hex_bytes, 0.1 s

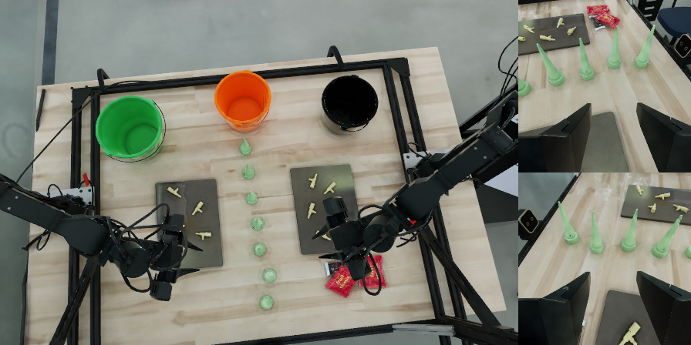R 133 909 58, -76 60 -26, -32 1 95, 41. L -159 910 28, 80 60 -10, -12 0 -99, 40. Camera 1035, -1 97 25, 100 1 0

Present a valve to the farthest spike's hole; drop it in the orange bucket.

7FC7F48178067E47F57E780480D80B7F87F9807811
